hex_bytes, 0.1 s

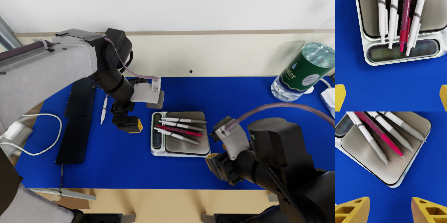R 131 449 126, -34 81 49, 83 1 56, 42. L -76 453 251, 39 92 -6, -12 -1 -99, 94. Camera 555, 0 88 48, 100 0 0

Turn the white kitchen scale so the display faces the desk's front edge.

7E87E87ED7E080B82E8D87F27E77FC7DF805840000
